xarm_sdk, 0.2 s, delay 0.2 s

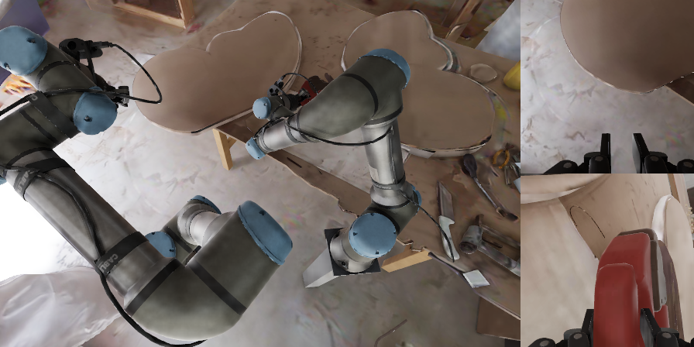R 653 -238 55, 56 -66 -50, 11 -53 84, 42. L 376 369 406, 46 -3 -89, 2 -100 4, 22. Camera -168 13 965, 46 -2 -89, -8 -100 -2
right.set_servo_cartesian([653.5, -237.9, 55.2, 120.6, -13.2, 32.6])
right.set_gripper_position(404)
left.set_servo_cartesian([376.3, 368.7, 405.6, 177.3, -27.6, 2.2])
left.set_gripper_position(213)

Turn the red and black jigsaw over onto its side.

right.set_servo_cartesian([654.3, -235.2, 52.4, 120.5, -13.7, 32.7])
right.set_gripper_position(405)
left.set_gripper_position(212)
